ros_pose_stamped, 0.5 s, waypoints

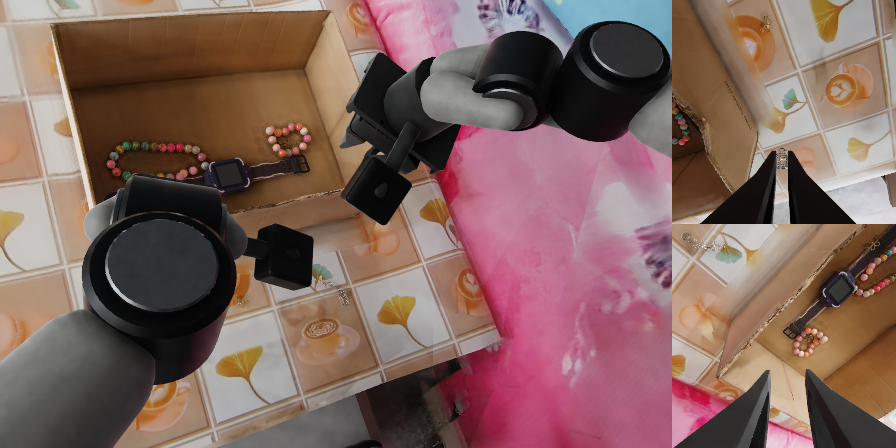R 519 -105 161, 16 12 -98, 66 72 19, 25. L 442 108 134, 0 -1 -100, -93 37 0, 8. Camera 310 166 629, 25 -41 -88, -32 -89 32
right_pose: {position: {x: 0.5190, y: -0.1048, z: 0.1614}, orientation: {x: 0.363, y: 0.926, z: 0.084, w: 0.054}}
right_gripper: {position: 0.0253}
left_pose: {position: {x: 0.4422, y: 0.1082, z: 0.1340}, orientation: {x: 0.561, y: -0.828, z: 0.004, w: 0.004}}
left_gripper: {position: 0.0082}

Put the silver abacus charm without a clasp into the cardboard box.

right_pose: {position: {x: 0.4287, y: -0.1145, z: 0.1253}, orientation: {x: 0.132, y: 0.991, z: 0.024, w: 0.006}}
right_gripper: {position: 0.0259}
left_pose: {position: {x: 0.5351, y: 0.0660, z: 0.1399}, orientation: {x: 0.607, y: -0.795, z: -0.001, w: 0.001}}
left_gripper: {position: 0.0054}
